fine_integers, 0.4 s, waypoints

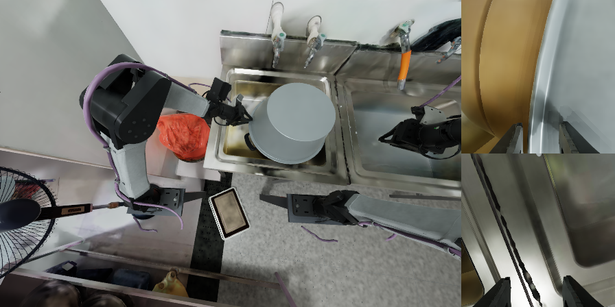R 225 -497 139, 22 -9 -97, -38 -93 0, 31. L 353 -45 19, 2 -85 -53, 2 -53 85, 20. Camera 43 17 542, 27 2 -96, 5 -100 -1
22493,-49714,13870,30183,-5904,3683,3087,35297,-4493,1854,21329,316,154,2011

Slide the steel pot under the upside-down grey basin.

22493,-49713,13868,30080,-5924,3752,3102,34179,-2043,1854,21637,321,-401,2817
